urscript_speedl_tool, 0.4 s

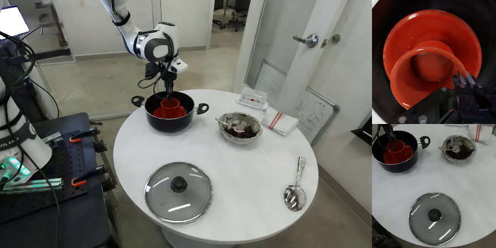R -64 531 825, 0 100 -2, -13 2 99, 4. Camera 649, 2 64 77, 100 -3 0

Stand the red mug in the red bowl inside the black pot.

speedl(in_tool([0.000, 0.000, 0.054, 0.00, 0.00, 0.00]), a=5)
rq_move(255)
